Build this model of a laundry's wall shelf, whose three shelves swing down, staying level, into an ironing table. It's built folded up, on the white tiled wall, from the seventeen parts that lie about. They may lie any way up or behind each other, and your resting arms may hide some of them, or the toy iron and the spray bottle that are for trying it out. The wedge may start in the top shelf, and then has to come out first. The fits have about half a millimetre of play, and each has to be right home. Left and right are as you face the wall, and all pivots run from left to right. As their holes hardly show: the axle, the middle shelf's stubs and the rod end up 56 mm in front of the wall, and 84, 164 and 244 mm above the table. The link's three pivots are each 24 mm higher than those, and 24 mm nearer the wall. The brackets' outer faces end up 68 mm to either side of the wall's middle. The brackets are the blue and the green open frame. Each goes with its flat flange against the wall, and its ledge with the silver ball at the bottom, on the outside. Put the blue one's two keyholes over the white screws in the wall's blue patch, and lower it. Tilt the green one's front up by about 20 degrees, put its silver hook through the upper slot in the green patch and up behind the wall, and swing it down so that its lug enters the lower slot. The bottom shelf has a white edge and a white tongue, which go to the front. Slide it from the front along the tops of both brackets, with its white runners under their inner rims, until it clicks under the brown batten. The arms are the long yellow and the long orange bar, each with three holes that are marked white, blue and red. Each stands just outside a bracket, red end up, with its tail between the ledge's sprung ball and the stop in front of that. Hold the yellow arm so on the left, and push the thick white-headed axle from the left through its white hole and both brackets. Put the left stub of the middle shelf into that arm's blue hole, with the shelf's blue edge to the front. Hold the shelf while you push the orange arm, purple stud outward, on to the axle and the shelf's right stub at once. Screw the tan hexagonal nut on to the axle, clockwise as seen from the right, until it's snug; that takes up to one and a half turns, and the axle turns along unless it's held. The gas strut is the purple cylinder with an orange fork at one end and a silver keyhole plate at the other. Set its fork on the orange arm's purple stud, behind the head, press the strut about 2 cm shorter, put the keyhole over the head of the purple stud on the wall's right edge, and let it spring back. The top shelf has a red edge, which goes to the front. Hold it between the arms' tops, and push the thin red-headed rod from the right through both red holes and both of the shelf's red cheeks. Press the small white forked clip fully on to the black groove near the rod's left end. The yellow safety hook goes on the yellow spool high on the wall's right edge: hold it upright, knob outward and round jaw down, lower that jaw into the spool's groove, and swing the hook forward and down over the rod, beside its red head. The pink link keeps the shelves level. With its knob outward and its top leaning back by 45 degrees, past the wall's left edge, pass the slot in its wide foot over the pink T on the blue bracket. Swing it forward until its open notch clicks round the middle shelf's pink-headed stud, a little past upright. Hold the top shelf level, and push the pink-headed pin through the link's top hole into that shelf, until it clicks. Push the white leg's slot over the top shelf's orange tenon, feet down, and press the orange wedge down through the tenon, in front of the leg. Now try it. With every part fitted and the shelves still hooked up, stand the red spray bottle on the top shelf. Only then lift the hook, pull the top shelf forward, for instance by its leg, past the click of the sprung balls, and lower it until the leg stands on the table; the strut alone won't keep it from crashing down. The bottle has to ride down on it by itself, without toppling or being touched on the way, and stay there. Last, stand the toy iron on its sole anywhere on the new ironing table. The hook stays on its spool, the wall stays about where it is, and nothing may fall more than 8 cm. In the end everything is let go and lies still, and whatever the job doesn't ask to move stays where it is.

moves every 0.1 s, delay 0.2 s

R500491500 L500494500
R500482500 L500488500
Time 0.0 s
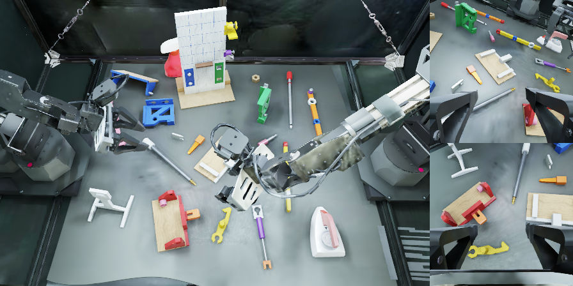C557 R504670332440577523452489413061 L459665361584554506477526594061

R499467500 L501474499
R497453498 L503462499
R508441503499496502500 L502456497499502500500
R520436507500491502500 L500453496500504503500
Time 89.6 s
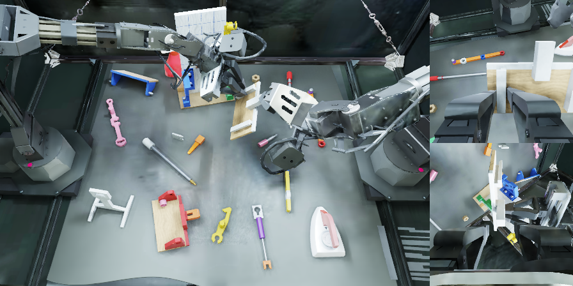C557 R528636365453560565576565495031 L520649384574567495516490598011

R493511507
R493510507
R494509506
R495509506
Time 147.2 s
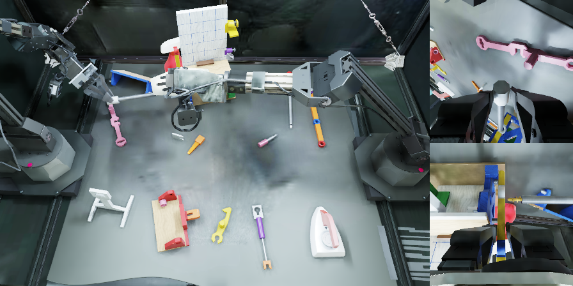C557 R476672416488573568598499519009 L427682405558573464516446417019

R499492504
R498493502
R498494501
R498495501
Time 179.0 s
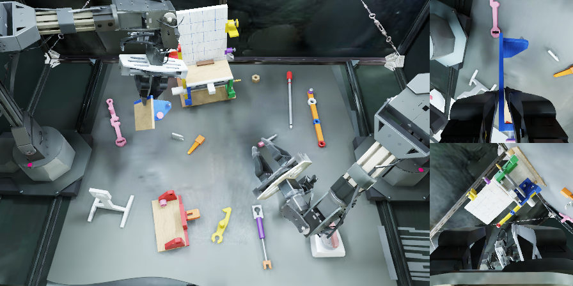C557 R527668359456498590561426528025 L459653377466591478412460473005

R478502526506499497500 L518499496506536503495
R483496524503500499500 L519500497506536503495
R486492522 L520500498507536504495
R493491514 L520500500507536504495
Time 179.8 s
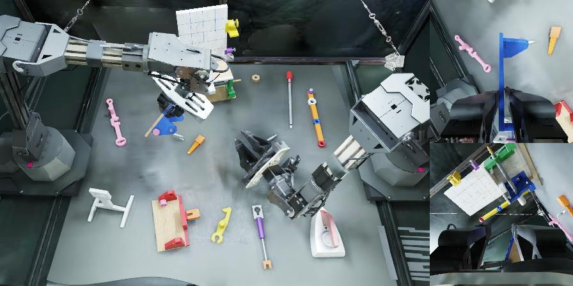C557 R517673369448494585550417525025 L471654372458587525427451548005

R500490503 L523501504509536506495
R500490503 L523502505510535506495
R500492503 L523503505511535506495
R500494501 L522504507512534507495
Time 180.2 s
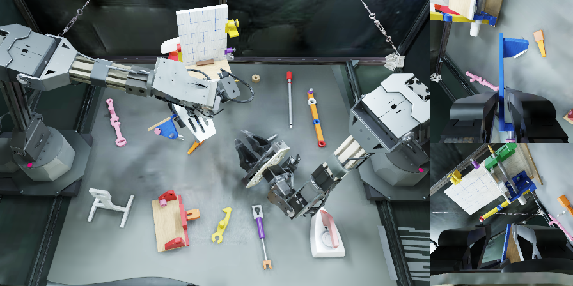C557 R516672369448494585550417524025 L478655371467581548458442570005

R500496501 L522505508512534508495
R500498500 L522505509513534509495
L523505509514534509495
L524505508516534508495
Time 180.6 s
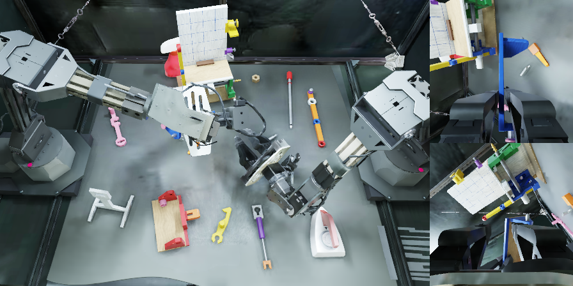C557 R516671370449493585551417524025 L485657372484572567495431573005

L524505508516534508495
L523503508517533508495
L523501507517532507495
L520498505516528505495
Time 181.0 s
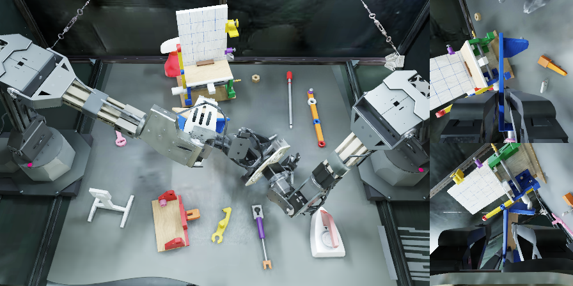C557 R516670370449493585551417524025 L493661374507559580530422555005

L518495503515525504495
L512492502510516502495
L507491501505508500495
L503490501502503498495
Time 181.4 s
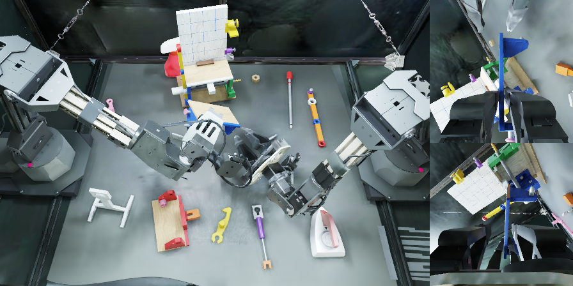C557 R516670370449493585551417524025 L499664375529547584550418528005

L502490501
L502490501
L502491501
L501493501
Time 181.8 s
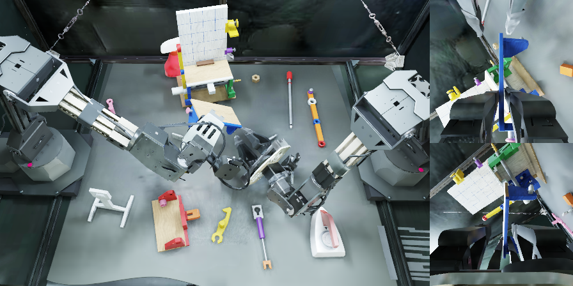C557 R516670370449493585551417524025 L500663375531545584552418524005

L501496501
L500498501
hold
hold
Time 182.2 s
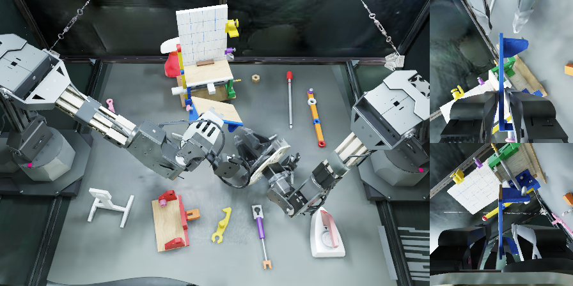C557 R516670370449493585551417524025 L500661375533544584551417523005

R495498508
R491497514501499501500
R491497516
R492497514
R492499510
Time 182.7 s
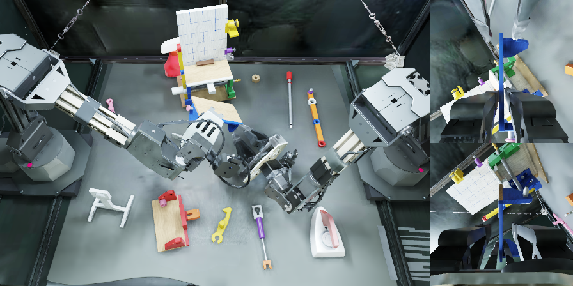C557 R515670373448492585551417523025 L500661375533544584551417523005

R492499508
R493498507
R493499506
R493499506
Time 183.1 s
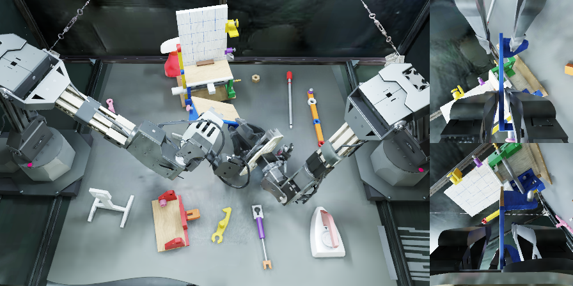C557 R513670377448492585551417523025 L500661375533544584551417523005

R493498507
R494498506
R496498503
R497499500
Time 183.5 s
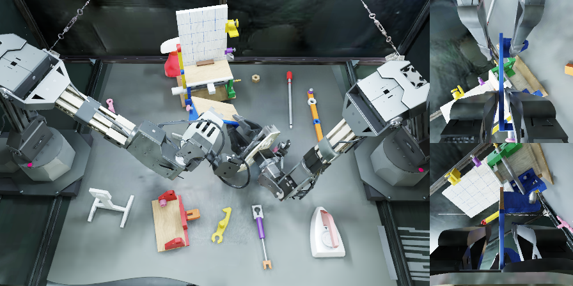C557 R511669380448492585551417523025 L500661375533544584551417523005

R497499498
R497499498
R498499499
R498499499
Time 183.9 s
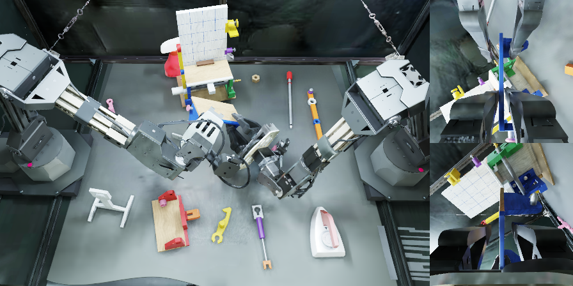C557 R511669380448492585551417523025 L500661375533544584551417523005

hold
hold
hold
hold
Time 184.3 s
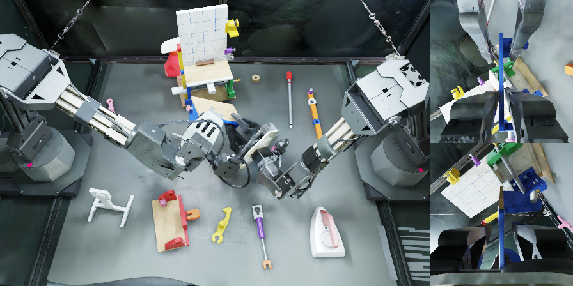C557 R510669380448492585551418523025 L500661375533544584551417523005

R500501500500500500475
R500500499500500500475
R500500500500500500488
R500500500500500500495
R500500500500500500495
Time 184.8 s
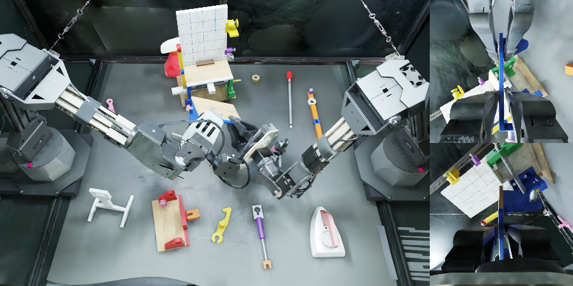C557 R510669380448492585551418523006 L500661375533544584551417523005

R500500500500500500495
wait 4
L500500500500500500517
L501500499500500500517
L500500500500500500512
hold
hold
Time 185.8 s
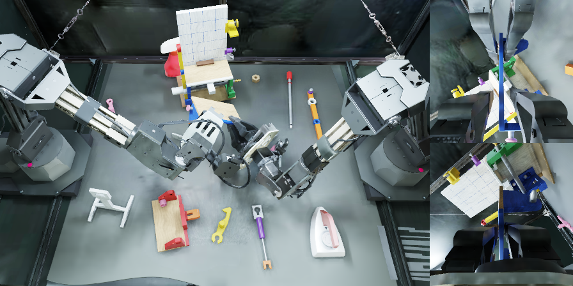C557 R510669380448492585551417523006 L500661375533544584551417523020

hold
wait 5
R503498508508501497495 L500499500500500500524
R505496517516503493495 L500500500500500500524
R512494530524506487495 L500500500500500500514
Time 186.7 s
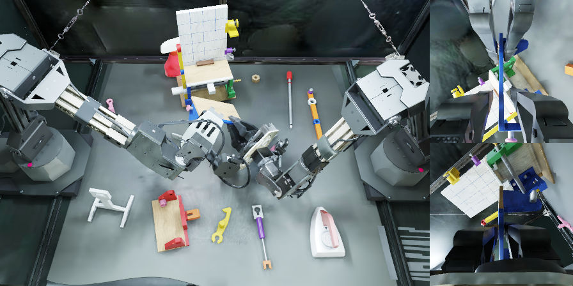C557 R510669380448491585551417523006 L500661375533544584551417523026

R517494538528507484495
R522487542530509481495
R526479544531510480495
R530467541529511480495
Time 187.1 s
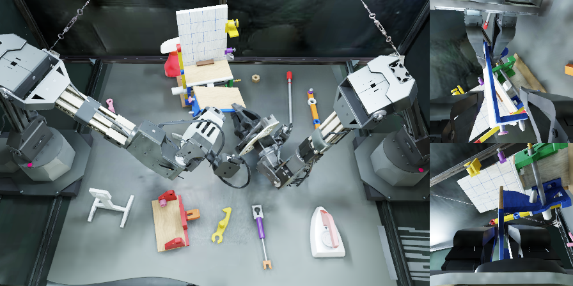C557 R513664389451475583540408496006 L500661375533544584551417523044

R533453538527511483495
R534442531524510485495
R535439527521509487495
R534435520516508489495
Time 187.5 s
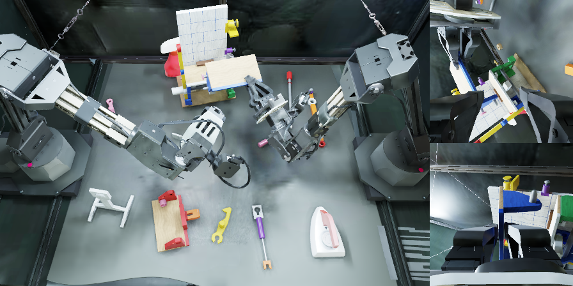C557 R522653402453460579516408463006 L500661375533544584551417523044

R531435515513507490495
R529434511511506492495 L497496492
R528435509509505492495 L494492484
R527436508507504493495 L490486473
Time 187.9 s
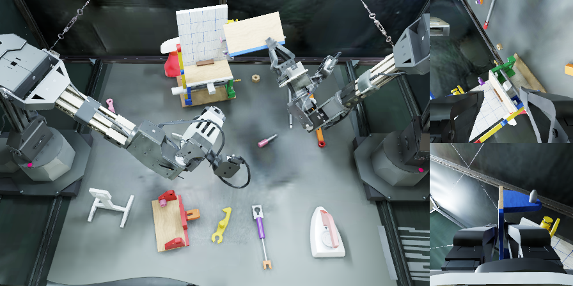C557 R533629410455450574498418443006 L500661375533544584551417523044

R524435505505503494495 L489481463500500498500
R521435503502502496495 L490481469501496488500
R518433501 L492485478501492479500
R511434497495499500495 L493489493502489472500
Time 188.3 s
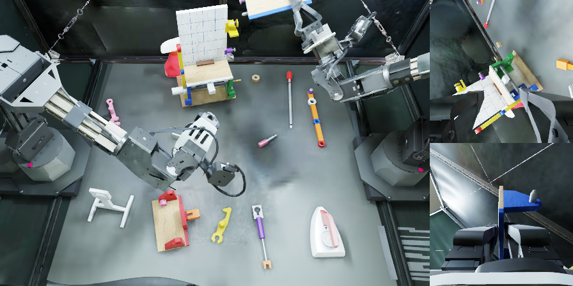C557 R545601412455446571487425435006 L496657367533542584548416524044

R504437494490499501495 L494493501503488469500
R482484492485497502495 L494499507504487469500
R461529490481495503495 L494503510505487470500
R453560494482497502495 L494505515505487470500
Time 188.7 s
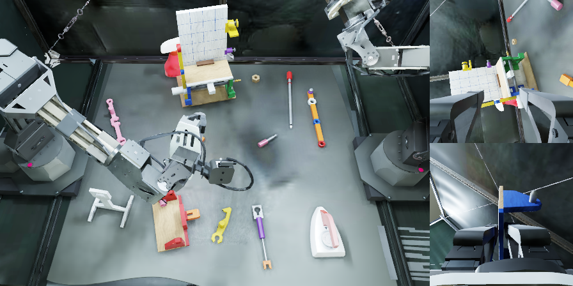C557 R550579412457450575487421440006 L493652365533530589510405528044

R454569496484498501495 L494505518506487470500
R458571498486499501495 L494506522505486470500
R459573498487498501495 L493506525505485470500
R460574498487498500495 L494507526505485470500
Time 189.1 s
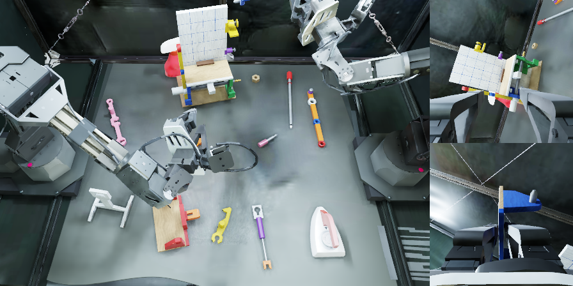C557 R539593410457463582493411456006 L491652368529516594471408525044

R461573499487498500495 L494507527505485470500
R462573500486499501495 L495506527504486469500
R462572501485498501495 L495506528504486469500
R466566501485498501495 L495506530504485469500
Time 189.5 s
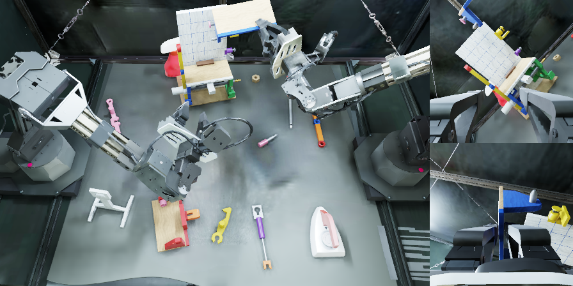C557 R525621411457478587497403474006 L488654378513503599429431511044

R470560502485498501495 L495507531504485469500
R477546506488499501495 L494507532503485470500
R482536509492499501495 L493507532503486471500
R488524514496499500495 L493506531502487475500
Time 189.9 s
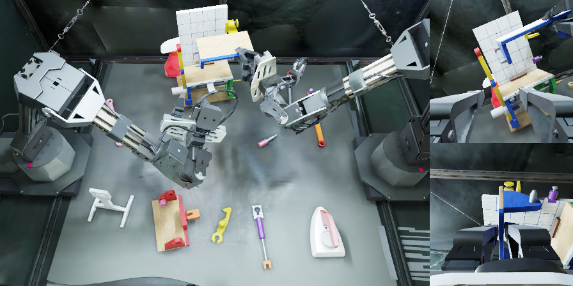C557 R515642413456492590501400492006 L486655388496498600406467495044

R492517519 L493506530502489478500
R495510515 L495505525501493488500
R497507507 L496504522500496497500
R497505502 L498503513
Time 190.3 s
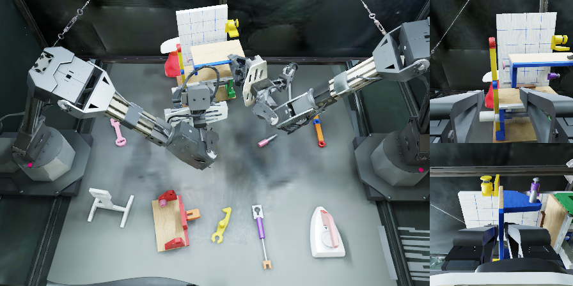C557 R512649417455497589502400497006 L484656399481500598402499481044

R498504501 L499503506
R498504501 L500503502
R498504501 L500503501
R498504500 L500502500
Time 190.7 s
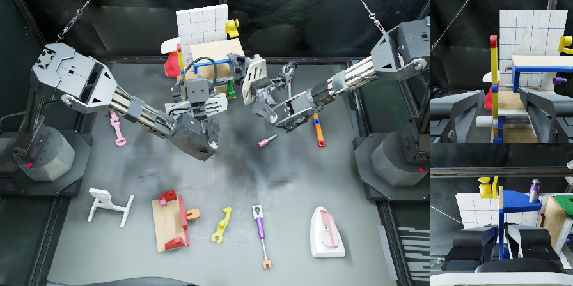C557 R511650418455497589502400497006 L483657403479501598402501479044

R499502501 L500502500
L499502500
L499502500
L499502500
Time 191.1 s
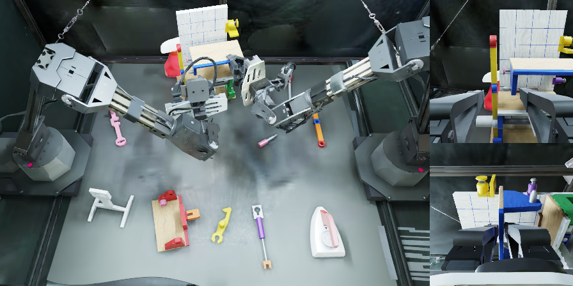C557 R511651418455497589502400497006 L483657403479501598402501479044

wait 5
R498502504 L498500509
R495502507501501500495 L496500517
R494503510 L495501524
R494503509 L495499525
